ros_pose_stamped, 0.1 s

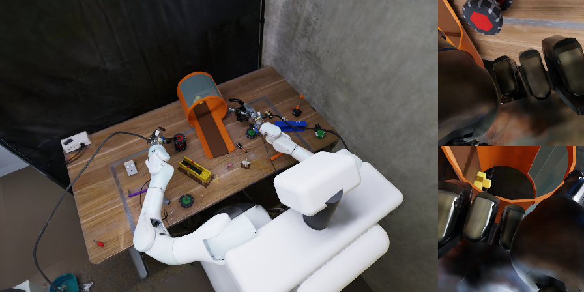R 685 -210 167, 61 72 33, -79 49 38, 94, tips 23 -106 246, 22 -222 245, 32 -137 143, 51 -142 133, 63 -143 118. L 672 153 155, 15 -62 -77, 88 44 -19, 94, tips -54 115 236, -58 226 234, -17 148 143, 1 156 132, 19 160 122. Camera -127 333 1249, 48 -28 -83, -50 -86 0
right_pose: {position: {x: 0.6847, y: -0.2103, z: 0.1673}, orientation: {x: -0.131, y: 0.564, z: 0.489, w: 0.652}}
right_gripper: {position: 0.0940}
right_thumb: {thumb_x: 0.0229, thumb_y: -0.1057, thumb_z: 0.2461}
right_index: {index_x: 0.0221, index_y: -0.2223, index_z: 0.2451}
right_middle: {middle_x: 0.0316, middle_y: -0.1371, middle_z: 0.1433}
right_ring: {ring_x: 0.0508, ring_y: -0.1420, ring_z: 0.1328}
right_little: {little_x: 0.0625, little_y: -0.1435, little_z: 0.1182}
left_pose: {position: {x: 0.6722, y: 0.1527, z: 0.1548}, orientation: {x: 0.468, y: 0.816, z: -0.247, w: 0.232}}
left_gripper: {position: 0.0940}
left_thumb: {thumb_x: -0.0538, thumb_y: 0.1150, thumb_z: 0.2356}
left_index: {index_x: -0.0581, index_y: 0.2256, index_z: 0.2338}
left_middle: {middle_x: -0.0171, middle_y: 0.1482, middle_z: 0.1432}
left_ring: {ring_x: 0.0006, ring_y: 0.1560, ring_z: 0.1323}
left_little: {little_x: 0.0189, little_y: 0.1604, little_z: 0.1218}

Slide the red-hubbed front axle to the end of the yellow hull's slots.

left_pose: {position: {x: 0.6772, y: 0.1339, z: 0.1587}, orientation: {x: 0.520, y: 0.827, z: -0.160, w: 0.143}}
